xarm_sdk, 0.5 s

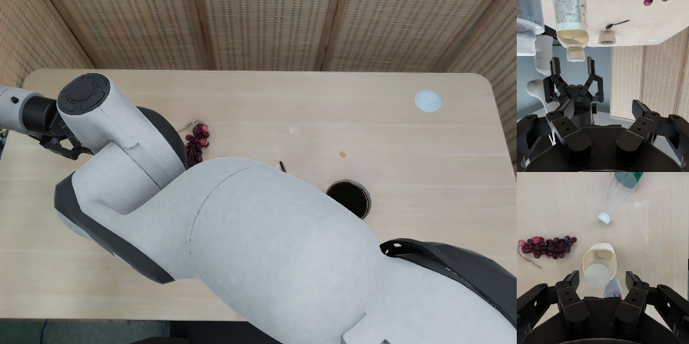R 431 162 186, -2 1 -100, -98 18 2, 68. L 518 248 249, -20 -98 -4, 98 -20 0, 85. Camera 194 -69 894, 35 1 -94, 3 -100 0
right.set_servo_cartesian([431.1, 162.2, 185.6, 179.0, 0.7, -100.3])
right.set_gripper_position(678)
left.set_servo_cartesian([517.5, 248.2, 248.9, -179.8, 87.9, 78.9])
left.set_gripper_position(849)

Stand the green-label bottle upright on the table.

right.set_servo_cartesian([397.0, 95.4, 231.0, 177.9, -7.4, -107.1])
right.set_gripper_position(676)
left.set_servo_cartesian([518.2, 248.4, 248.1, -180.5, 87.7, 78.3])
left.set_gripper_position(850)
